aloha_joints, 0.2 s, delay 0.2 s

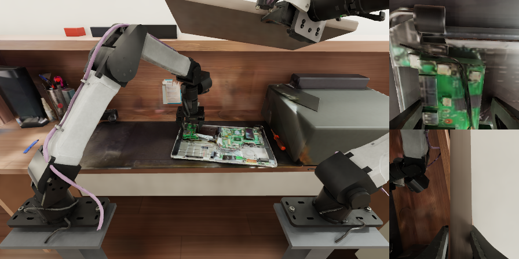R joints 94 46 70 -50 65 -50, 141 -135 420, 88 44 -18, 29 -18 94, 17. L joints -40 134 106 -56 -2 -35, 369 14 24, 10 -3 -99, -7 -100 2, 56. Camera -249 2 417, 84 0 -54, 0 -100 0
[-0.695, 2.346, 1.858, -0.985, -0.041, -0.618, 0.63, 1.643, 0.794, 1.214, -0.865, 1.141, -0.870, 0.19]

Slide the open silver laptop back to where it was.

[-0.649, 2.322, 1.801, -1.029, -0.082, -0.577, 0.50, 1.643, 0.794, 1.214, -0.865, 1.141, -0.870, 0.00]
